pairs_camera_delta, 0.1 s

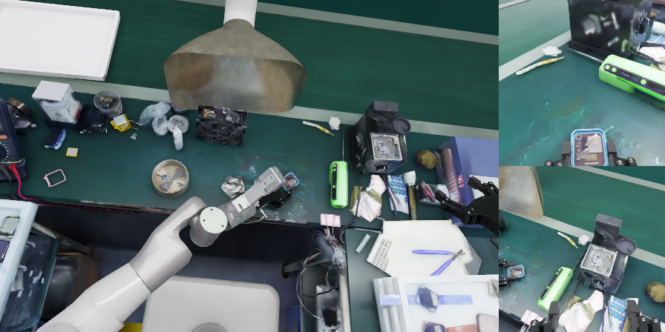R 388 46 630, -35 -52 78, 93 -31 21, 70. L 94 46 888, 72 -34 61, 58 78 -24, 37. Camera 847, 11 -36 -93

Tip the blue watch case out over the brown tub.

L: position x=-28 y=-12 z=-29 rotation rx=+0.8 ry=-1.0 rz=-3.8 grip=-11
